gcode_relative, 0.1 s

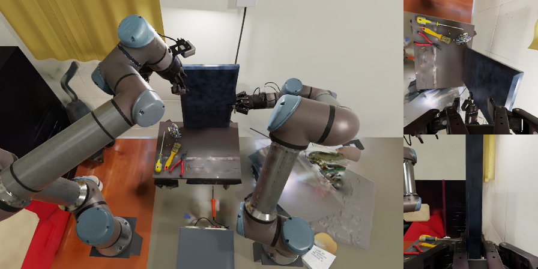R 596 -135 199, -3 99 -13, 100 3 -1, 24. L 443 59 473, 37 -30 -88, 93 15 34, 50. Camera -151 -25 1044, 55 2 -83, 4 -100 0

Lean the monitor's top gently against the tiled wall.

T1 G91 G1 X6.3 Y0.2 Z-0.5 A-0.1 B1.7 C0.0 S0.4
T2 G91 G1 X0.0 Y0.0 Z0.0 A0.0 B0.0 C0.0 S49.6
